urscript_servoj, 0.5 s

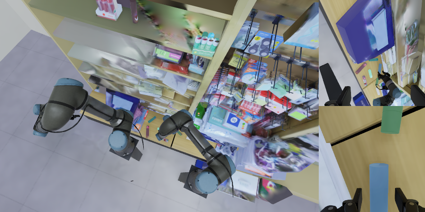R joints -33 -193 -71 -1 78 162, 468 97 36, 20 -6 -98, -94 26 -21, 54. L joints 16 -119 -109 -77 71 37, 100 740 586, 48 -42 -77, 81 -12 57, 88. Camera -68 -25 1875, 34 15 -93, 41 -91 0
servoj([-0.5677, -3.3639, -1.2381, -0.0222, 1.3617, 2.8240]) # right
rq_move(99) # right
servoj([0.2828, -2.0807, -1.9025, -1.3466, 1.2466, 0.6519]) # left
rq_move(0) # left

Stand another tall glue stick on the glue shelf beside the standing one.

servoj([-0.5732, -3.4114, -1.1814, -0.0292, 1.3635, 2.8188]) # right
